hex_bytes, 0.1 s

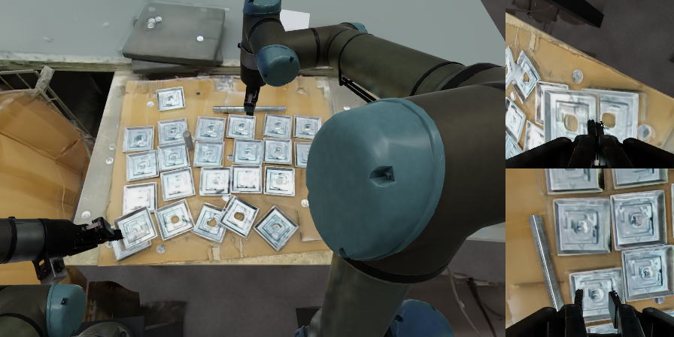R 23 651 526, -4 100 -5, -18 -5 -98, 31. L -299 680 156, 49 84 24, -75 55 -37, 2. Camera 752, 4 89 45, 100 -4 0

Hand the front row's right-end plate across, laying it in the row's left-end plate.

81773D818831829750A77800800800800800800FFF
